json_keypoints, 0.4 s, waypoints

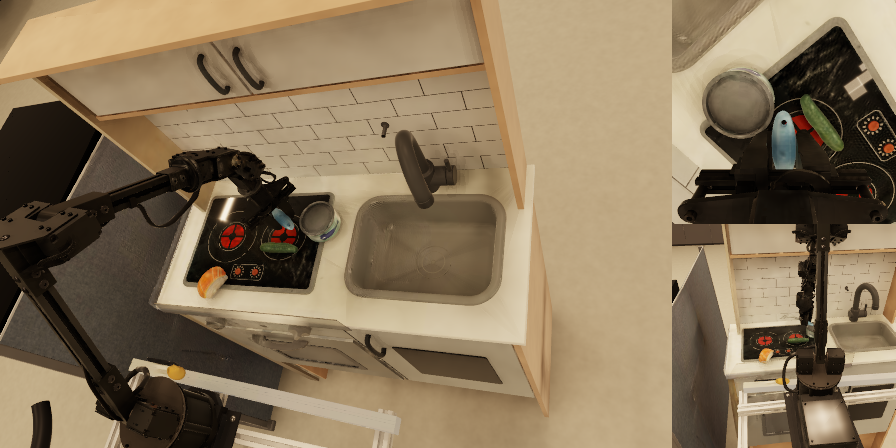R 338 -29 144, -1 1 -100, -82 57 1, 18. Camera 24 -500 767, 39 46 -80, 25 -88 -40
{"arm": {"points": [339.3, -30.4, 263.9, 354.2, -39.8, 143.6, 322.6, -17.9, 144.2]}}

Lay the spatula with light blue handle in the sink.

{"arm": {"points": [323.5, -116.5, 263.2, 325.0, -127.2, 143.0, 322.8, -102.8, 143.3]}}
